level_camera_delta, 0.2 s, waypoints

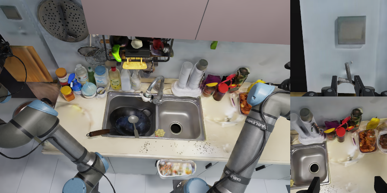R 568 687 464, 8 87 49, 99 0 -16, 82. L -766 847 847, -6 3 100, 100 0 6, 29. Camera 1314, 4 85 52, 100 -4 0

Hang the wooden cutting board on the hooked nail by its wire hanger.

R500500500500500500501 L500508554501500500471
